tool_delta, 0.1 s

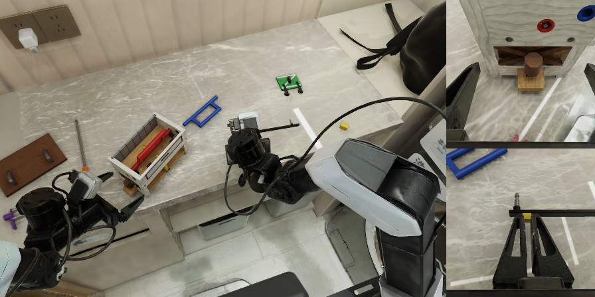R 47 621 407, -16 50 85, 98 -1 19, 8. L -233 629 276, 52 39 76, 83 0 -56, 100. Camera 675, 0 85 52, 100 0 0

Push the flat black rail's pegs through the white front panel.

R492474476512500494492 L500500500500500500501
